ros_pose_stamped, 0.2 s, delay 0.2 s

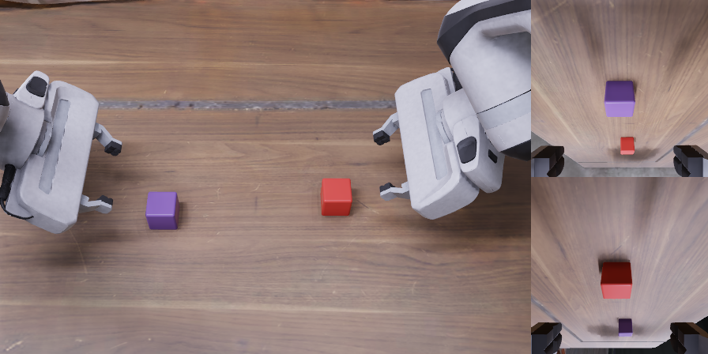R 575 -171 109, 0 74 -67, -100 0 0, 77. L 550 199 115, 1 -75 -66, 100 1 0, 78. Camera 85 -11 795, 56 0 -83, 0 -100 0
right_pose: {position: {x: 0.5745, y: -0.1710, z: 0.1089}, orientation: {x: -0.646, y: 0.646, z: 0.288, w: 0.286}}
right_gripper: {position: 0.0774}
left_pose: {position: {x: 0.5495, y: 0.1994, z: 0.1153}, orientation: {x: 0.643, y: 0.646, z: -0.289, w: 0.293}}
left_gripper: {position: 0.0776}

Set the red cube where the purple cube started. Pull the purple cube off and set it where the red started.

right_gripper: {position: 0.0780}
left_pose: {position: {x: 0.5498, y: 0.1976, z: 0.1128}, orientation: {x: 0.645, y: 0.645, z: -0.290, w: 0.289}}
left_gripper: {position: 0.0774}
